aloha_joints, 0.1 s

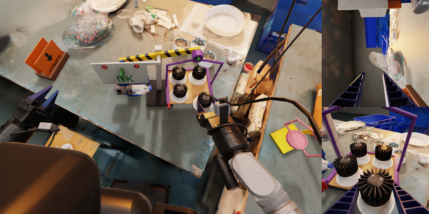R joints 41 -87 -17 -134 38 11 21, 408 -314 189, 89 33 -31, 36 -93 4, 59. L joints 34 37 15 -134 -51 -16 86, 367 273 219, 91 -42 -1, -1 0 -100, 36. Camera 146 -165 762, 35 4 -94, 11 -99 0
[0.587, 0.651, 0.259, -2.345, -0.892, -0.278, 1.508, 0.35, 0.721, -1.521, -0.305, -2.338, 0.657, 0.199, 0.375, 0.57]

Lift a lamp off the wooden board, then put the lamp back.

[0.587, 0.651, 0.259, -2.345, -0.892, -0.278, 1.508, 0.35, 0.799, -1.493, -0.383, -2.363, 0.650, 0.182, 0.361, 0.42]
